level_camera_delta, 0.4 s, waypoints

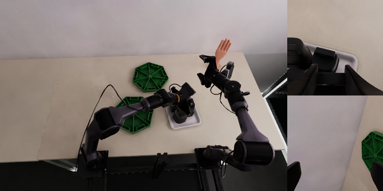R 284 676 564, -34 34 87, 9 94 -33, 97. L 225 801 432, 65 70 30, 41 1 -91, 39. Camera 1010, -1 86 50, 100 1 0

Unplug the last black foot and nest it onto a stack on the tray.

R500500500500500500501 L501531501500500500488
